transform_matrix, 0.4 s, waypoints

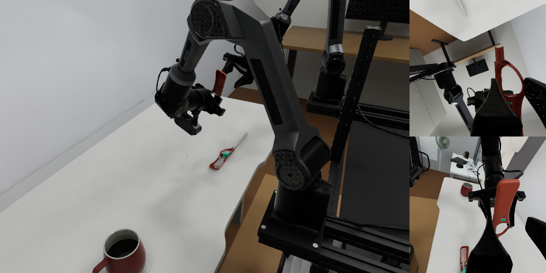R 266 -45 286, 27 93 -26, 93 -18 32, 50. L 299 2 236, -7 -94 -33, 93 -18 32, 38. Camera -15 738 611, 35 -76 -54, -91 -42 0
right matrix: -0.255 0.930 0.266 0.266 0.326 -0.177 0.929 -0.045 0.910 0.323 -0.258 0.286; gripper: 0.050
left matrix: 0.366 0.928 -0.066 0.299 0.287 -0.180 -0.941 0.002 -0.885 0.325 -0.333 0.236; gripper: 0.038

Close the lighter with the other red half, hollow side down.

right matrix: -0.240 0.935 0.261 0.279 0.332 -0.174 0.927 -0.005 0.912 0.310 -0.269 0.278
left matrix: 0.367 0.928 -0.067 0.299 0.287 -0.181 -0.941 0.002 -0.885 0.326 -0.332 0.236; gripper: 0.027
